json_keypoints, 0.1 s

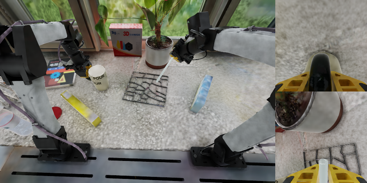R 425 -165 183, 61 29 -74, -30 -78 -56, 9. L 379 298 89, -7 -16 -98, 99 -17 -5, 21. Camera -91 -2 560, 60 3 -80, 3 -100 -1
{"right": {"points": [352.1, -200.0, 271.9, 429.3, -153.5, 191.4, 420.8, -175.8, 175.5]}, "left": {"points": [387.8, 317.3, 207.6, 399.0, 294.5, 88.6, 358.9, 301.3, 90.4]}}

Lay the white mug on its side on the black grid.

{"right": {"points": [352.1, -200.0, 271.9, 428.3, -156.4, 189.4, 421.9, -173.2, 177.4]}, "left": {"points": [385.3, 315.4, 233.5, 391.3, 298.0, 114.5, 371.6, 301.5, 114.7]}}
